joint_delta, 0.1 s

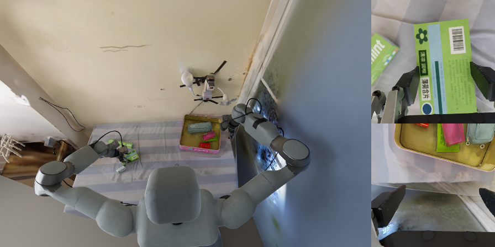R joints 58 32 -103 90 24 -21 -60, 532 -352 193, 21 1 -98, 98 3 21, 100. L joints -48 -30 122 -87 -61 9 36, 461 343 40, 15 -34 -93, -91 -42 1, 63. Camera -108 -35 1357, 53 -3 -85, -8 -100 -1

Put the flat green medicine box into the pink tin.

R500500500500500500500501 L421528510467516540540459
